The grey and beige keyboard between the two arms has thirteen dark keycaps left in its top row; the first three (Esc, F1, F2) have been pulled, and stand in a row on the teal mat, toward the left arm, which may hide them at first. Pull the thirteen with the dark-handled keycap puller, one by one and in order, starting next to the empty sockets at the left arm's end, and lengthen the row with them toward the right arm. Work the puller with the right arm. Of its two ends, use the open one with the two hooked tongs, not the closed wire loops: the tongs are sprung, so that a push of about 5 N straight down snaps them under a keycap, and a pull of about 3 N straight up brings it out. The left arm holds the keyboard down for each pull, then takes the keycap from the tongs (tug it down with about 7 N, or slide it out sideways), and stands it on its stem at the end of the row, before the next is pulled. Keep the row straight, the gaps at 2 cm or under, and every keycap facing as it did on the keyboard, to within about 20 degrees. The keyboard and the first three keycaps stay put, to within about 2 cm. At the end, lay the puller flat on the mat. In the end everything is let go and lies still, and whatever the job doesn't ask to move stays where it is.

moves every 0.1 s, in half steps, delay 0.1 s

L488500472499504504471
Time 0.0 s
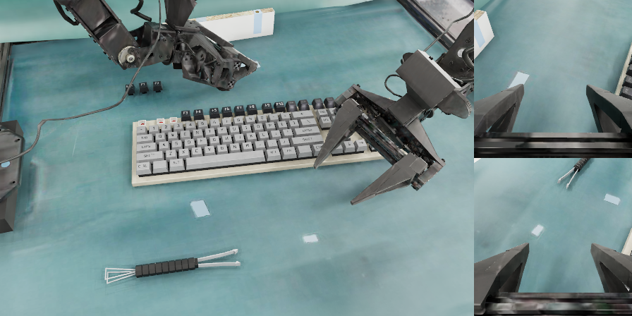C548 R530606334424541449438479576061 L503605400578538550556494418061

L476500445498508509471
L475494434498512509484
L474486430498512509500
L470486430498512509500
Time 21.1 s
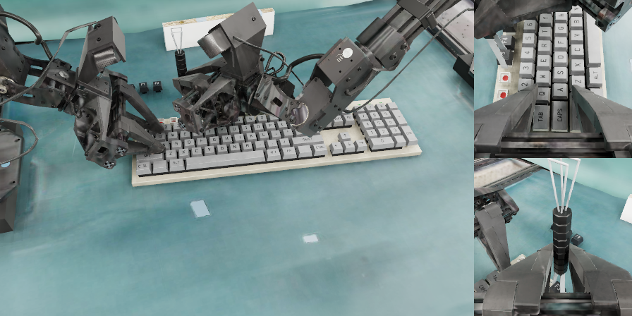C548 R477597379422514562562498579011 L472614361576563512516500401032

R485450529495500505490 L498464501
R482472547 L502446506
R480482560 L500456537504500499500
R480484560 L499474569
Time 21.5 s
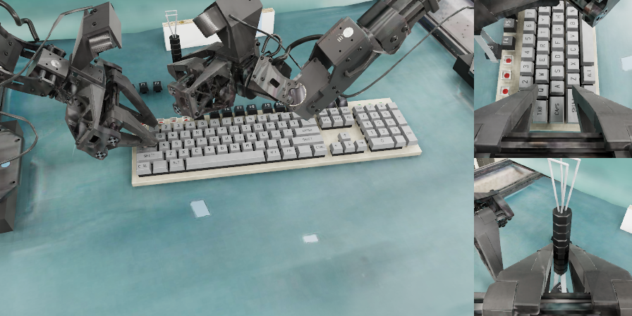C548 R475593383422514561561499579011 L470609360575566511515498401032

R482484547 L495488578
R483488542 L496490580
R482494540 L497492578
R482500540 L495494578
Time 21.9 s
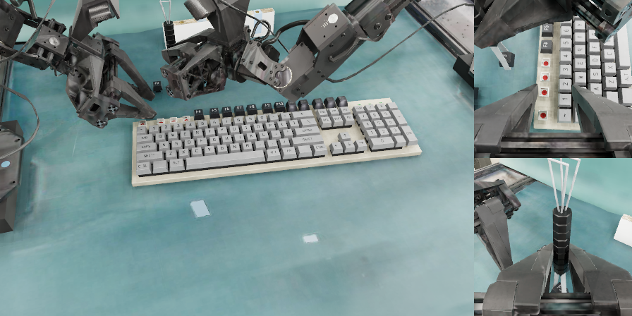C548 R472593391422514561561500579011 L468607373574566512517499401032

R483506542 L494502581
R482516540 L495506578
R483516534 L496506574
R485508527 L498502552
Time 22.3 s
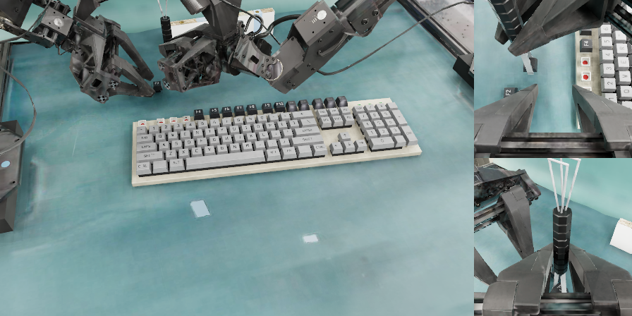C548 R470595397422514561561499579011 L466608386574566512516500401032

R485502521 L500502544
R487500518 L501502541
R487498518 L501504541
R488498518 L502502537
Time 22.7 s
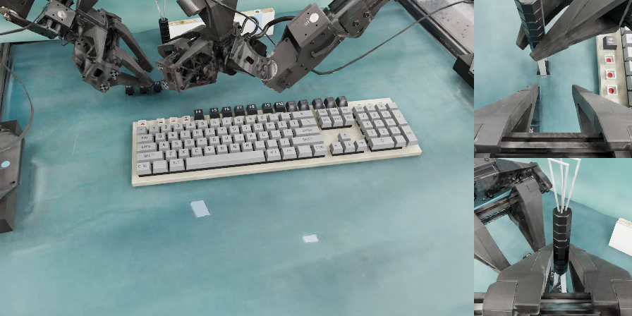C548 R469597400422514561561499579011 L465610393574566512516500401032

R487496514 L502500530
R489496513 L504500528
R489494512 L503500526
R489494513 L503498526
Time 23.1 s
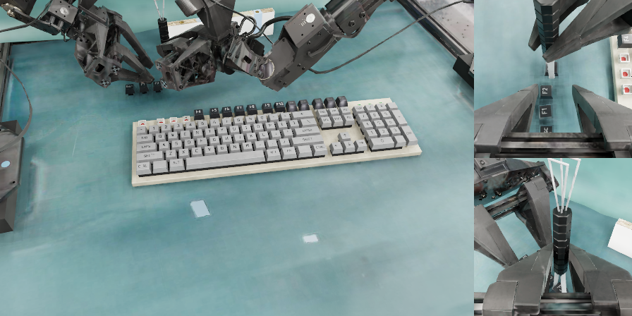C548 R468598402422514561561499579011 L464611397574566511516499401032

R489494513 L503498524
R491494511 L504498522
R492492509 L504496515
R491492507 L505494511
